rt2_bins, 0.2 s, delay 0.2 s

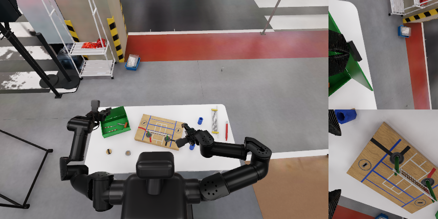R 426 -195 186, 50 18 -85, 76 38 53, 95. L 617 389 203, 73 -15 -67, -21 -98 0, 0. Camera -108 -42 1327, 55 -1 -84, -2 -100 -1

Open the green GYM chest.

0 128 128 128 128 128 128 0 140 133 127 129 130 128 255
